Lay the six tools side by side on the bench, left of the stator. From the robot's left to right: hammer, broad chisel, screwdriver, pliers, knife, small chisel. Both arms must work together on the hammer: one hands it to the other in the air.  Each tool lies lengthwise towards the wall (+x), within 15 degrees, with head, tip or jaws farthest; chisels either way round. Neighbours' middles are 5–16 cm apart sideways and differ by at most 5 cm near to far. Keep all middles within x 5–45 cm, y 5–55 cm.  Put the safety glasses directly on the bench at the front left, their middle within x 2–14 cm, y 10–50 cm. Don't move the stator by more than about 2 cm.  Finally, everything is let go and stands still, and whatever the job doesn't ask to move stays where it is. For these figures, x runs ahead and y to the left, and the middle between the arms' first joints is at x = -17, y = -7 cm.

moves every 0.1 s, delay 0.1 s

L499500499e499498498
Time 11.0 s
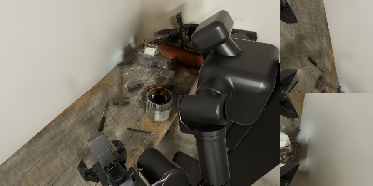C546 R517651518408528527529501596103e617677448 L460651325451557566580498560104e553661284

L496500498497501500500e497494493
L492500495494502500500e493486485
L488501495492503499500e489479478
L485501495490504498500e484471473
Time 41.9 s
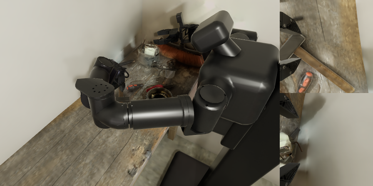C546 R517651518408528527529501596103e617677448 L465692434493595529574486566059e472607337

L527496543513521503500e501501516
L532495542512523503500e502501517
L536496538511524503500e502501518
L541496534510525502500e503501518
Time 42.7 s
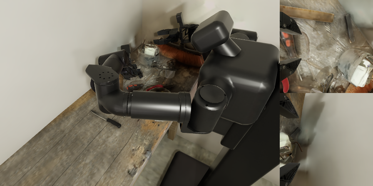C546 R517651518408528527529501596103e617677448 L493687464518581555598481496059e474607351

L545502504502528502500e505501518
L544503498500528503500e506501518
L541503494499526503500e506501517
L536504490498525503500e506501516
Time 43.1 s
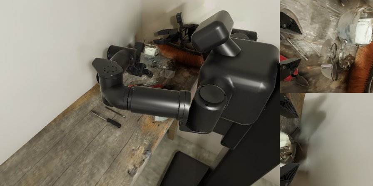C546 R517651518408528527529501596103e617677448 L510687465536581547589485457059e476607358

L531506487497524503500e506501516
L526506485496522504500e507501515
L522505484495521504500e507501515
L518504484494519504500e507501514
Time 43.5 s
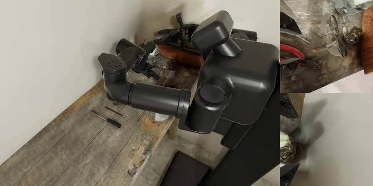C546 R517651518408528527529501596103e617677448 L521689460545585529571486431059e479607364

L513504486495516504500e506501513
L510503487495514504500e505501510
L507503488496512504500e505502509
L506502490496510504500e504502508
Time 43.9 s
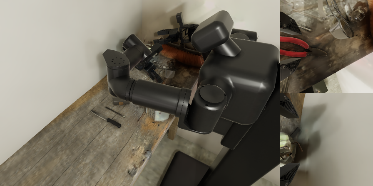C546 R517651518408528527529501596103e617677448 L526689454544589512554484418059e481606369

L505502491496507503500e503501506
L505501494498505502500e503501505
L502501496499503501500e501501502
L501501498e501501501
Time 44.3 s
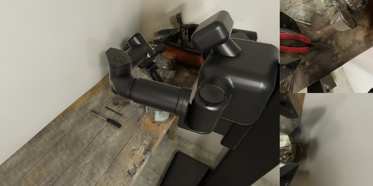C546 R517651518408528527529501596103e617677448 L527690451541591505547483414059e482607371

hold
hold
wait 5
L501506501500499500520
L501511502500498500520
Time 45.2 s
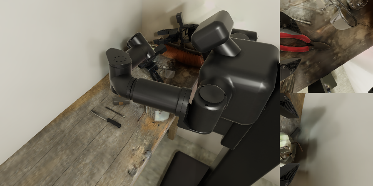C546 R517651518408528527529501596103e617677448 L527690451541591504547483413061e482607371

L502514501500499500516
L502515499499499500506
L503515499
L503514499
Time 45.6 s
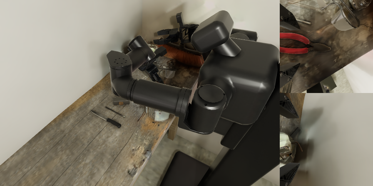C546 R517651518408528527529501596103e617677448 L528695452541591505548483414079e483610372

L503514499
L503515500e502515500
L502513500e502515500
L505509499
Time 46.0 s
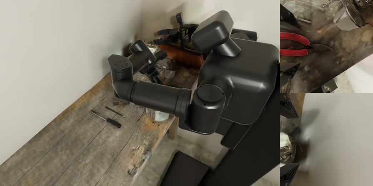C546 R517651518408528527529501596103e617677448 L529700452541591505548483414079e483614372

L503507500
L501507501
L500505500500500500460
L500502499500500500460
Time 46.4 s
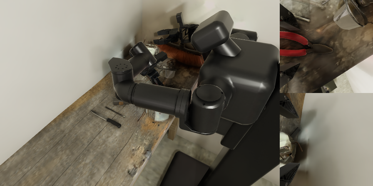C546 R517651518408528527529501596103e617677448 L530703452541591505548482414076e484617373

L500501500500500500460
L500501499500500500460
L500501499500500500460
L500501499500500500460
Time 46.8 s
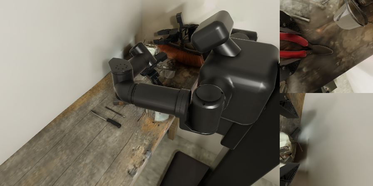C546 R517651518408528527529501596103e617677448 L530703452541591505548482414062e484617373

L500495499
L500489499
L499483501
L498480503
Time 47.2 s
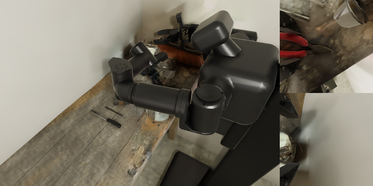C546 R517651518408528527529501596103e617677448 L530702451542591504548481414062e484616372

L498480503e498496498
L498481502e498497498
L500482503
L500483501
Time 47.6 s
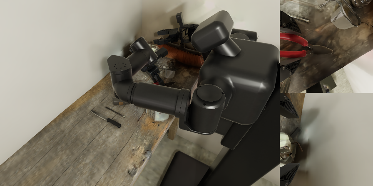C546 R517651518408528527529501596103e617677448 L530695451541591504548482414062e483614372

L499481503
L498480502
L499486502
L498493502
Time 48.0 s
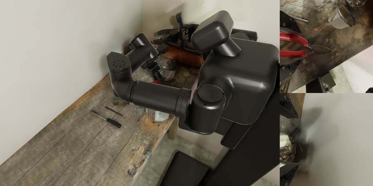C546 R517651518408528527529501596103e617677448 L530690451542591504548482414062e483611372

L499497502
L499497502
L499497502
L499497501
L499497501
L500498501
hold
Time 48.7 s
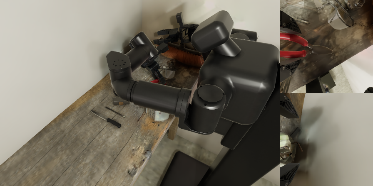C546 R517651518408528527529501596103e617677448 L530689452541591505548482414062e482611371

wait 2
L499500500e499500499
L497500501501497499490e497501495
L494500502503494497490e494502489
L490501502504491496490e491504483
L486502502505489495490e490506478
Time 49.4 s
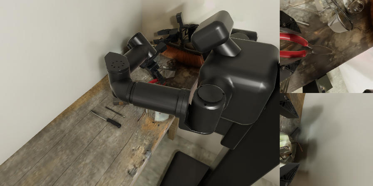C546 R517651518408528527529501596103e617677448 L528688452543590510553484417062e481611369

L483501502506486493490e488507473
L478500501506483492490e488507468
L472499500506480493490e488508464
L466498500507477493490e489508460
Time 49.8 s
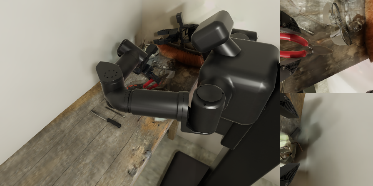C546 R517651518408528527529501596103e617677448 L521688454547584527568485429062e477613358

L461498497507475493490e490508456
L454499493505472493490e493508453
L449499488504470493490e496508451
L444499482503469494490e499506449
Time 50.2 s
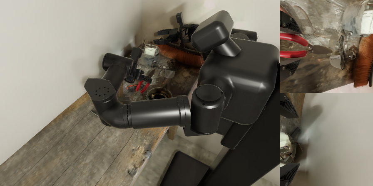C546 R517651518408528527529501596103e617677448 L505686453539576551589483457062e474615341

L439501474502467495490e502505447
L437502467500466496490e505503447
L437505458498466496490e508502448
L439506450497467496490e512500450
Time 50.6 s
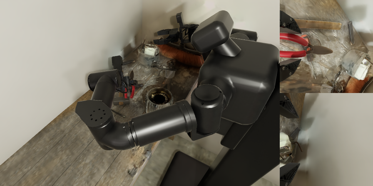C546 R517651518408528527529501596103e617677448 L480686442516574566597477502062e475617320

L442508442495467496490e514498451
L447509436493468496490e516497455
L454509434492470496490e518496459
L461509432491472496490e519495462
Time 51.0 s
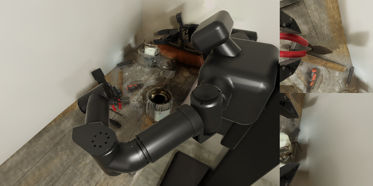C546 R517651518408528527529501596103e617677448 L458688419490579561584474547062e480616302

L470509432491475495490e519494466
L477508435491477496490e519493469
L483507440491480496490e518494474
L490505448493484496490e516494478
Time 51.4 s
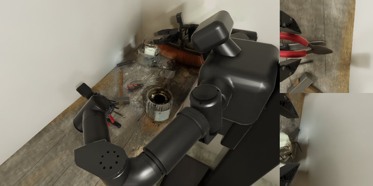C546 R517651518408528527529501596103e617677448 L447691393476587544561478576062e488613289

L493504457494487497490e514495483
L496504468495490498490e510496488
L499503482497494499490e506498493
L501502492e502499497
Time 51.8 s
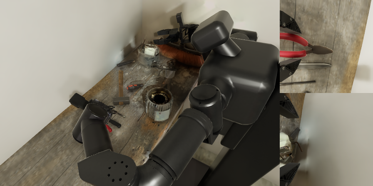C546 R517651518408528527529501596103e617677448 L444692378473591533546482587062e492612283

L501502498
hold
hold
hold
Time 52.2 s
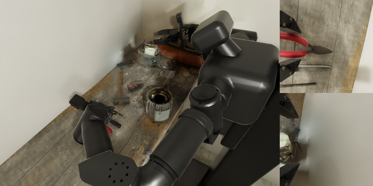C546 R517651518408528527529501596103e617677448 L444693377473591532545483587062e493611283

L500506499
L500512499
L501516499
L502517499
L502514500
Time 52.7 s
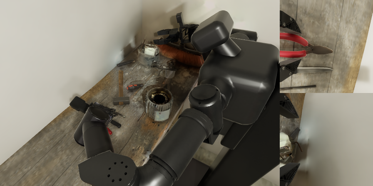C546 R517651518408528527529501596103e617677448 L444696376473591532545483588062e493612283

L502513500
L502512499
L502511499
L502507499500500499516
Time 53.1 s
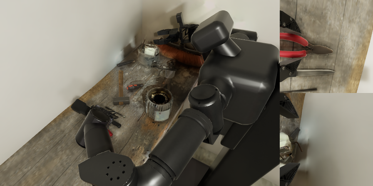C546 R517651518408528527529501596103e617677448 L444700376473591532545483588062e492613283

L502504500500500499516
L501502499500500500514
L501502499499500500506
L502503498
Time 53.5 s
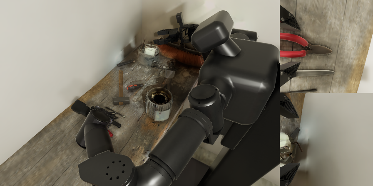C546 R517651518408528527529501596103e617677448 L444701377473591532545482588076e492613284

L502503499
L502502499
L501502499
L502496499
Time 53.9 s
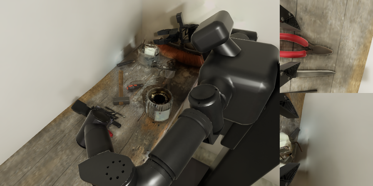C546 R517651518408528527529501596103e617677448 L444701376473591532545483588076e492613284

L502490498
L501485498
L498483498
L499483498
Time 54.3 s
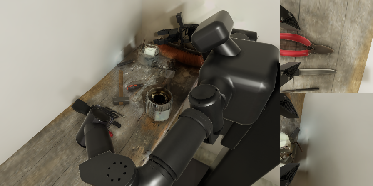C546 R517651518408528527529501596103e617677448 L445698376474591531545483588076e493612283

L499483498
L499483498
L499484498
L499483498
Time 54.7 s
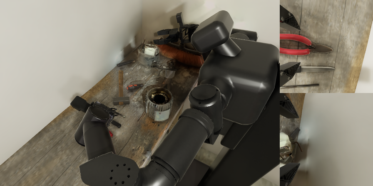C546 R517651518408528527529501596103e617677448 L446693375474591531545483588076e494611281

L499483498
L498489499
L498494500
L499497500
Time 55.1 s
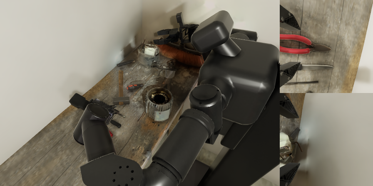C546 R517651518408528527529501596103e617677448 L446689374474591531545483588076e495610280

L499497500
L498498500
L498498500
L499498500
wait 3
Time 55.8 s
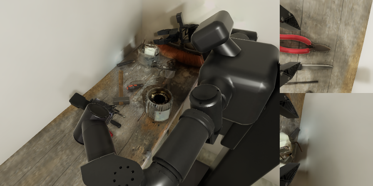C546 R517651518408528527529501596103e617677448 L446688374473591531545483588076e495610280

hold
L498500502501501500500e500500500
L495499508502502501500e498501503
L491499516504503503500e495502506
L490498527506505505500e492504509
L488498534507507506500e489505513
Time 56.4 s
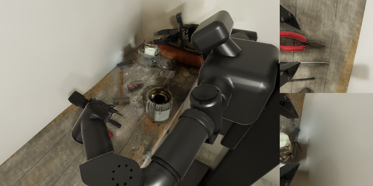C546 R517651518408528527529501596103e617677448 L443687379471588537549481585076e494610282

L487497542508510506500e486506517
L487495548510512507500e484507520
L488491555511514509500e484507522
L494490559511517509500e483507525
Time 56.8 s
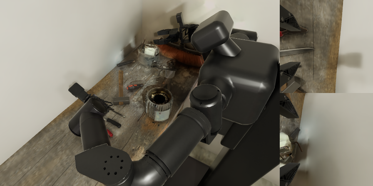C546 R517651518408528527529501596103e617677448 L437684396468579552563476574076e488612288

L499487564511519509500e482507529
L505486566511521510500e483507531
L513486567510524511500e483507533
L522487565509527511500e485506535
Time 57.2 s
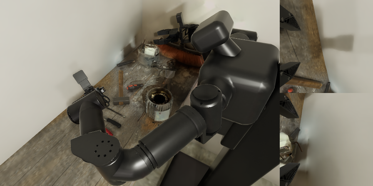C546 R517651518408528527529501596103e617677448 L436678422476564573585478548076e482615299

L530488562508528511500e486506537
L538492557505530511500e488505538
L545496551503531511500e489504540
L549499545502532512500e491503540
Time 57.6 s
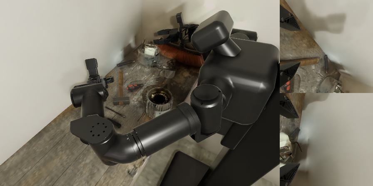C546 R517651518408528527529501596103e617677448 L449673446499554584599490507076e476617313

L552505536500532512500e493502540
L552511527497532511500e495502540
L549515518494531512500e497501539
L545517511493530512500e499501538
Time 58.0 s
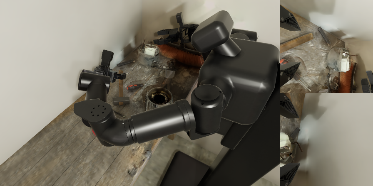C546 R517651518408528527529501596103e617677448 L469675458528558576592507461076e474618328

L541519505492529511500e501500536
L534521500491526511500e502500533
L527521496490523511500e503499530
L521519493490521510500e504499527
